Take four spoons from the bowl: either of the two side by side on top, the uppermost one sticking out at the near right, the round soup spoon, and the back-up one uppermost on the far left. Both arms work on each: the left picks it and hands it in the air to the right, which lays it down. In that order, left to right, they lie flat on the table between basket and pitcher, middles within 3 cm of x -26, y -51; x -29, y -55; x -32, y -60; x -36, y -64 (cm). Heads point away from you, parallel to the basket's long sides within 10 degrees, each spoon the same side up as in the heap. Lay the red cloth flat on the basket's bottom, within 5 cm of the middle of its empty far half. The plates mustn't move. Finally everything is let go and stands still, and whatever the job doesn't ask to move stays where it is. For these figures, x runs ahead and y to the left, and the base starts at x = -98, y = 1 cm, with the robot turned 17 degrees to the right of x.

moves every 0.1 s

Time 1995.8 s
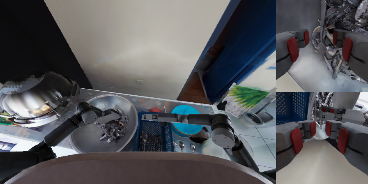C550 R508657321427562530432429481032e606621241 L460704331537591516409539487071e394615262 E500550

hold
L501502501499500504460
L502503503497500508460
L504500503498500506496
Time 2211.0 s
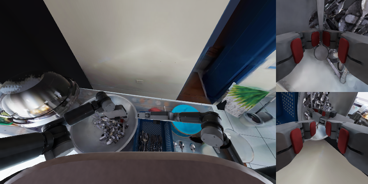C550 R500657323428562531432430481029e597625245 L466711334520598503402520497012e412603282 E500550

hold
hold
hold
hold
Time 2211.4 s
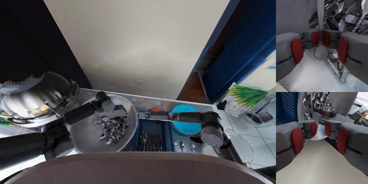C550 R500657323428562531432430481027e597625245 L466711334520598503402520497012e412603282 E500550

hold
R500500500500500500505
hold
hold
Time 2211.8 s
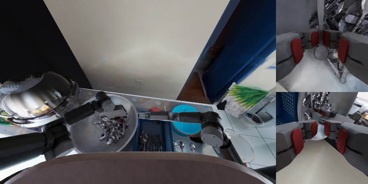C550 R500657323428562531432430481025e597625245 L466711334520598503402520497012e412603282 E500550

R500501500500500500507
hold
hold
hold
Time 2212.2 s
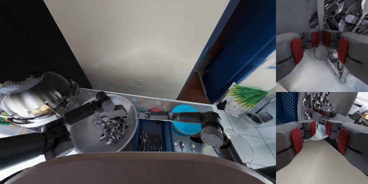C550 R500657323428562531432430481033e597625245 L466711334520598503402520497012e412603282 E500550

hold
hold
hold
hold
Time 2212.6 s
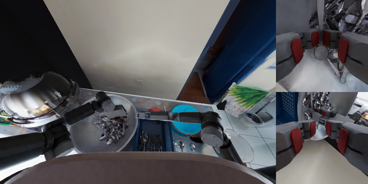C550 R500657323428562531432430481030e597625245 L466711334520598503402520497012e412603282 E500550

hold
hold
hold
hold
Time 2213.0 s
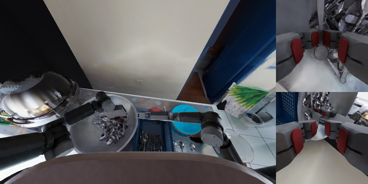C550 R500657323428562531432430481028e597625245 L466711334520598503402520497012e412603282 E500550

hold
hold
hold
hold
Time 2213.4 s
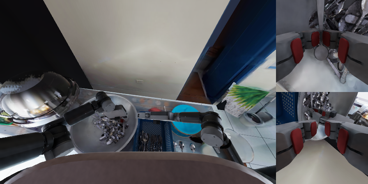C550 R500657323428562531432430481030e597625245 L466711334520598503402520497012e412603282 E500550

R500500500500500500505
hold
hold
R500500500500500500505
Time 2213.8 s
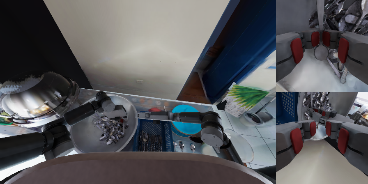C550 R500657323428562531432430481032e597625245 L466711334520598503402520497012e412603282 E500550

hold
hold
R500501500500500500506
hold
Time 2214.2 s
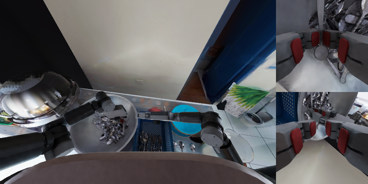C550 R500657323428562531432430481029e597625245 L466711334520598503402520497012e412603282 E500550

hold
L501494500
L501488499
L501487500500500499500
